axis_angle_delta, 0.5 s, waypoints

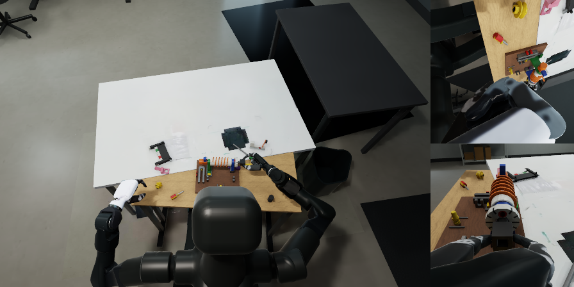R 517 -127 96, 2 93 -37, 100 -3 -1, 25, tips -22 105 164, -24 151 180, -27 98 112, -47 103 114, -64 103 107. L 328 337 195, 16 -72 -68, 96 -5 28, 26, tips 47 110 158, 49 160 162, 42 111 103, 62 113 95, 77 117 89. Camera -90 27 1272, 52 -1 -85, -1 -100 0

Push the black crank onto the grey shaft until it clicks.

right position: 0.2 1.2 0.2; rotation: 0.78 0.38 0.50 0.5; gripper: 0.0; thumb: 0.0 0.0 0.0; index: 0.0 -0.1 0.0; middle: 0.0 0.0 0.0
left position: 0.0 0.0 0.0; gripper: 3.0; thumb: 0.0 0.0 0.0; index: 0.0 -0.1 0.0
